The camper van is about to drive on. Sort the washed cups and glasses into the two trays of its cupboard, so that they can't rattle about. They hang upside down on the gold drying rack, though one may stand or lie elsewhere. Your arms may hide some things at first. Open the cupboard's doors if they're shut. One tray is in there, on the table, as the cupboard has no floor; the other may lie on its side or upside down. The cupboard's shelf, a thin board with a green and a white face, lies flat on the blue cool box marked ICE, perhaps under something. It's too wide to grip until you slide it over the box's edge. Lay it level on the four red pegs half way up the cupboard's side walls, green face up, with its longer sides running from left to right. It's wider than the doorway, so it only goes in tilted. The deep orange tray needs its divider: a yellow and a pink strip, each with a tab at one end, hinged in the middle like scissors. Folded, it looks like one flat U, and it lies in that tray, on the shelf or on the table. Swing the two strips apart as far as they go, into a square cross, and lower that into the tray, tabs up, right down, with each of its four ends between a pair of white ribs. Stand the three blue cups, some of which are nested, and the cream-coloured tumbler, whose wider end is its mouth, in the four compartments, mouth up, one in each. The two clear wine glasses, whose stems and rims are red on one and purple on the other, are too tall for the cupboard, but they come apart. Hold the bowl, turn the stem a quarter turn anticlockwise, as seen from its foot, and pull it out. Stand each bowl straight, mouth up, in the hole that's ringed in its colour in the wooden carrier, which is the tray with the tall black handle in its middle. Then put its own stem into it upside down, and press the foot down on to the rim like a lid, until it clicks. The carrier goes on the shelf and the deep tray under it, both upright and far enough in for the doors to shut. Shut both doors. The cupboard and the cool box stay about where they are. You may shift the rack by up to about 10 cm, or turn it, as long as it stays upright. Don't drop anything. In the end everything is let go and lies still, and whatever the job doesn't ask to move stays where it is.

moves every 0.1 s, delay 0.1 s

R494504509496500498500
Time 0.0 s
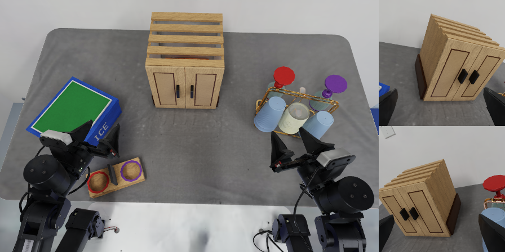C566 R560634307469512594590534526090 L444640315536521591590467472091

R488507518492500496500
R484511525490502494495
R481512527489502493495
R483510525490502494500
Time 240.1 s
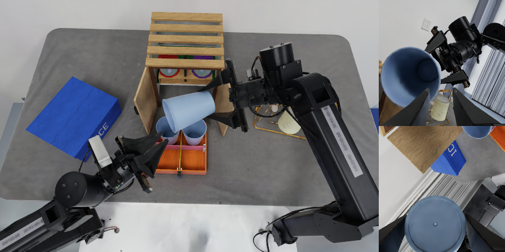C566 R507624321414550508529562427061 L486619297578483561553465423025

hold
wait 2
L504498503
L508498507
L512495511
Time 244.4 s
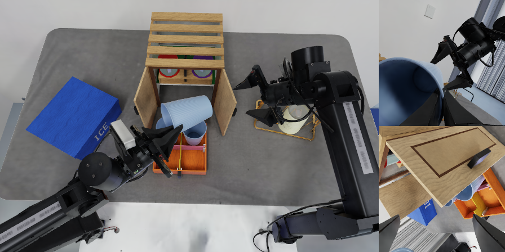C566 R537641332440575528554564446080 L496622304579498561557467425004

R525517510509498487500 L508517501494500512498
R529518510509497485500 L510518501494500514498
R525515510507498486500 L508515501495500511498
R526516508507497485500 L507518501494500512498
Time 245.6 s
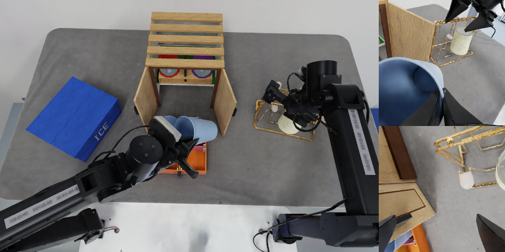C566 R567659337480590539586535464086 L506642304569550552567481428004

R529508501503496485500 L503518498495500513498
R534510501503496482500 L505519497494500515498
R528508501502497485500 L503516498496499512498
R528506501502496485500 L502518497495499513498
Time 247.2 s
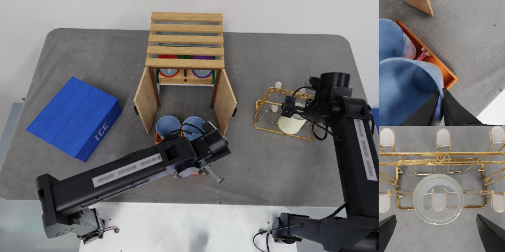C566 R589666335512590541597499474086 L510668300521593530568508427004

L498507504500499506498
L498508505499499507498
L497509505499499507498
L496506504500500505498
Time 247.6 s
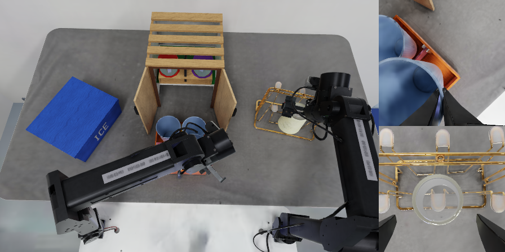C566 R589666335512590541597499474086 L510671301515595528568511427004

L497503502
L498501502
L498501502
L498501502
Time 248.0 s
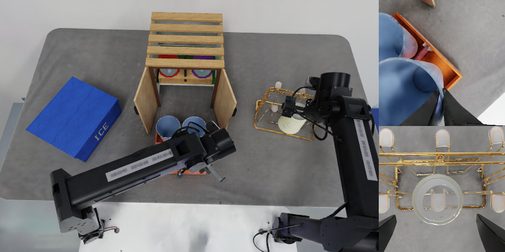C566 R589666335512590541597499474086 L510671301514595528567512427004

L498501502
L499501502
hold
hold
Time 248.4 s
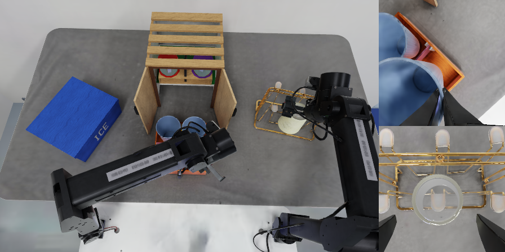C566 R589666335512590541597499474086 L509671302513595529567513427004

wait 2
R500506503 L501506500500500501498
R501511506 L503512500501500502498
R502518509 L504521500501500503498
R503520511501500500500 L505526500
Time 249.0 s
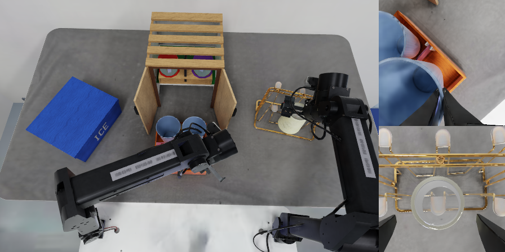C566 R589668336512590541597499474086 L509674302511595530567515427004

R503520511 L503526501
R502518511 L503524501
R501515509 L503519501
R501512507 L503515501
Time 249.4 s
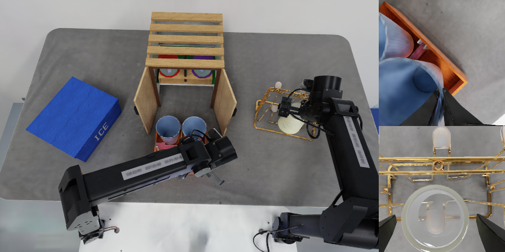C566 R591677340513590541597499474086 L510685302509595530566517427004

R500507504 L502510500
R499503501 L501507500
R499501500500500501460 L501503500
R499501500500500501460
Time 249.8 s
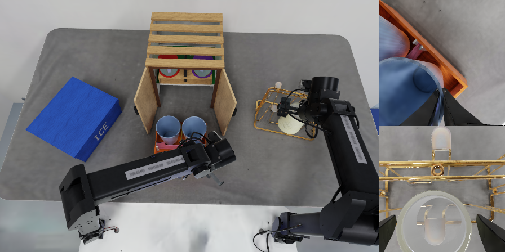C566 R591678341513590542596499474072 L510687302510595530566516427004

R498501500500499501475
R499501499500500501479
R499501499500500501479
R499501499500500500479
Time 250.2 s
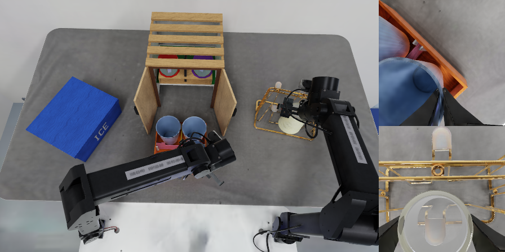C566 R591678341512590542597499474068 L510687302510595530566516427004

L500501500500500501514
L500501500500500501513
L500500499500500501509
hold
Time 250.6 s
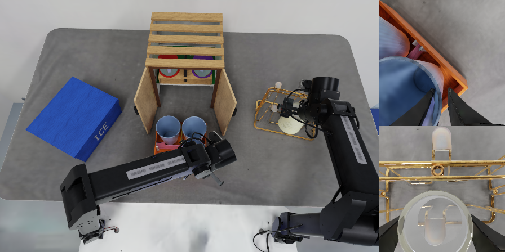C566 R591678341512590543597499474068 L510688302509595530566517427015

hold
hold
R500494499 L499492498
R500488499 L498485496
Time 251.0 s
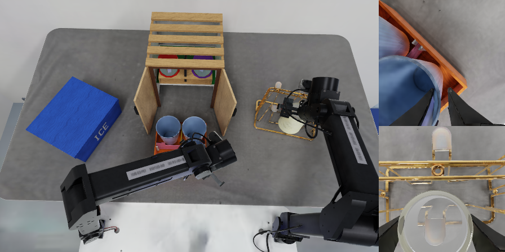C566 R591678341512590542597499474068 L510687302509595530566517427015

R500474500 L498475496500501497500
R501462503 L498468498501502494500
R500453502 L500465504502504489500
R498451498502500501490 L501466509502505486500
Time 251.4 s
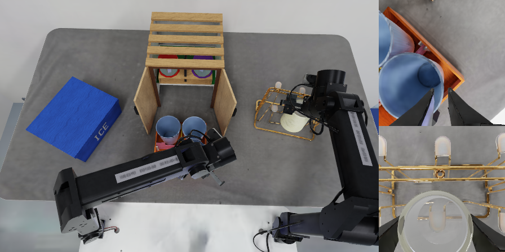C566 R590667340512590541597499474068 L510676301516594532566514426015

R494456496501501505490 L503467514503507483500
R489462495501502508490 L505467516504508482500
R482473495502503513490 L506467517505509481500
R478479496503505516490 L506467517505510480500
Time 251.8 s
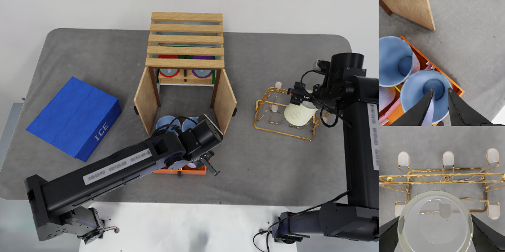C566 R587653339505591541596508473068 L510664308537586534563503423015

R474482499503505519490 L506466516506510480506
R473481502504505521490 L506465516506510479505
R472482504504505521490 L505465515506510479505
R473482505503505521490 L504465515507510479500
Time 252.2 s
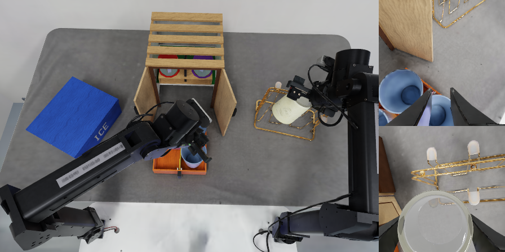C566 R577648338485589543589531467068 L511653315561572534555492417021

R473480506503505522490 L504465513507510480500
R473479507503505522490 L503463513508510480500
R473477507502505522490 L502463512508511480500
R473476508502504522490 L501463512508511479500
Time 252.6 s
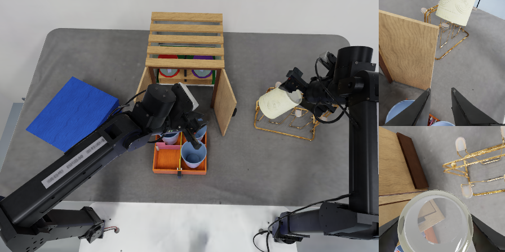C566 R569643339468583545578550462068 L511643320577555532546487412022

R474474507502504523490 L500463511508511480500
R474472508502503523490 L499461511509511480500
R475469508501502523490 L498460510509511480500
R476469508500502523490 L497462510509511480500
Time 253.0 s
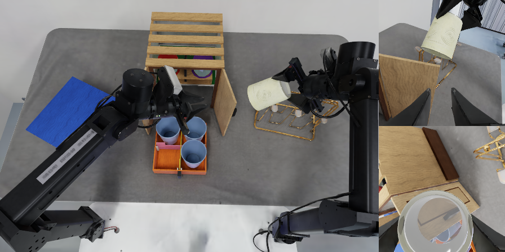C566 R559635342448571547557570456068 L510628327592529526531485406022

R477470507499501523490 L497465510508511482500
R476470506499500523490 L497465510508510483500
R474471505498499523490 L498469507507509486500
R473472505497498523490 L498473504506508488500
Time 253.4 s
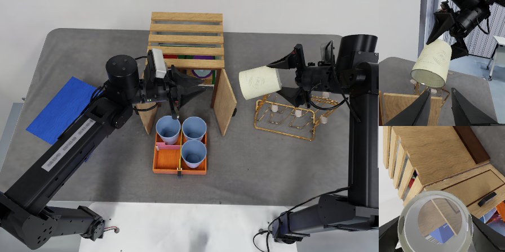C566 R551627344432558545535580451068 L509618333598507518518487403022

R472474504496496522490 L498483500504505493500
R473477503496496520490 L499491498502503497500
R480481501498496515490 L500496497
R484482501499496513490 L499498498
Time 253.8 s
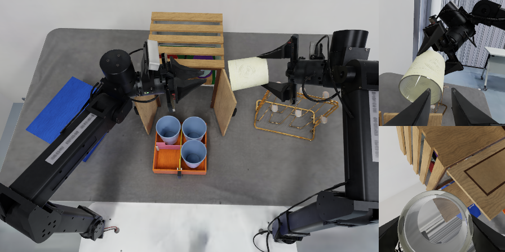C566 R542622346420545540518581445068 L509614333599501514514488402022

R485483501499496511490 L499498498
R485484500499496511490 L499498498
R487484499500496510490 L500498498
R491485499501497507490
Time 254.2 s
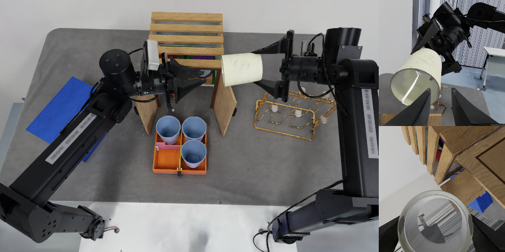C566 R538620346415538536511580441068 L508614333599501513513488402022

R492485499502497507490
R492486499501496507490
R491486499501496507490
R490485498501496507490
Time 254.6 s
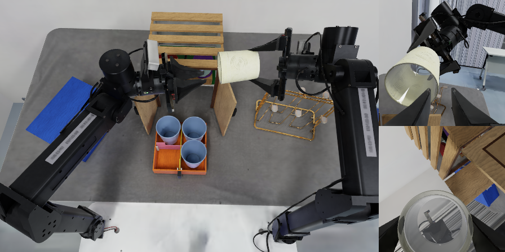C566 R536619347413535535508579439068 L508614333599501513513488402022

R493487498502497506490
R496489498503497504490
R498490498503498503490
R498490498504498503490
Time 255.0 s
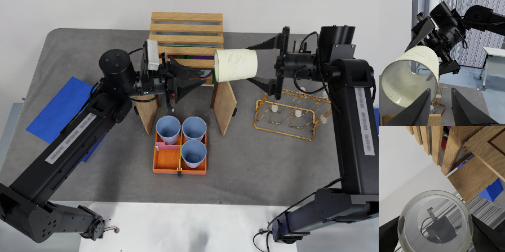C566 R535618347412533533505578438068 L508614333599500513513489402022

R498490498504497503490
R498489497504497502490
R499491497503498502490
R500498499
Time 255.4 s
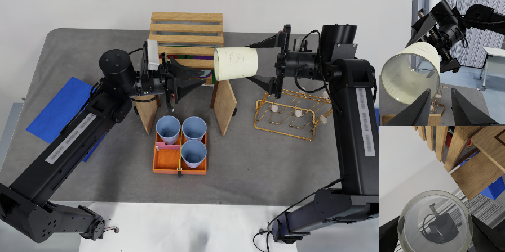C566 R534616347410530532505580440068 L508613333599500513513489402022

hold
R500498500
R500498500
hold
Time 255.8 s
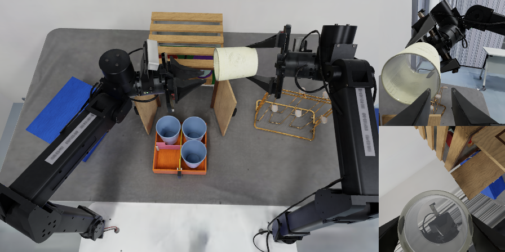C566 R534616347410530533505580440068 L508613333599500513513489402022

hold
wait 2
L506501502
L513502503500499499500
L520503505
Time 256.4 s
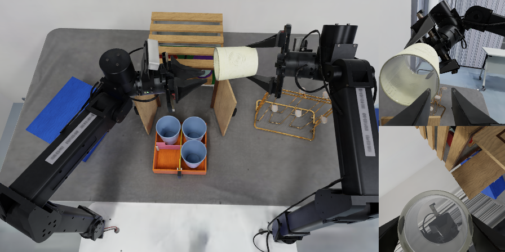C566 R534616347410530533505580440068 L510613332599500512512490401022

L523504508499497500500
L522503508499497500500
L521504507
L517504506
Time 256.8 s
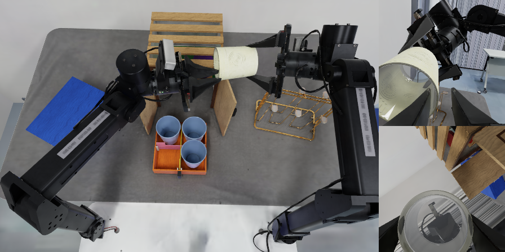C566 R534616347410529533505580440068 L519613334599499514513489401022

L514504505
L508503504499499500478
L504504504499499500478
L502504501499500500491
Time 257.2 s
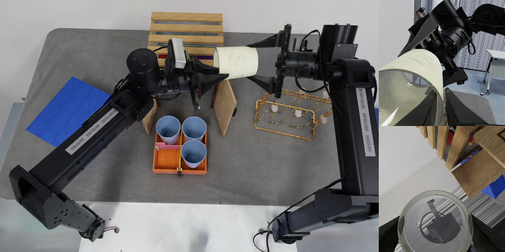C566 R534615346410529532505580440068 L522613335599499516516489402007

L502503500
R501502501 L502503500
L502503500
L502503500
L502503500
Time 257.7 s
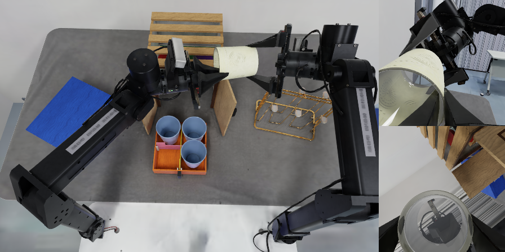C566 R534615346410529532504580441068 L522613335599499516516489402005

L501503500
L501502500
R500500500500500499519
R500500500500500500519
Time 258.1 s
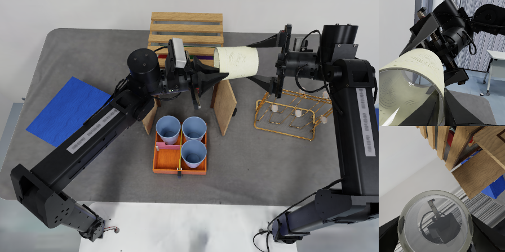C566 R534615347410529533505580440070 L522614335599499516515488402005

R499500500500500500514
L499497500
L498496500
L498496500
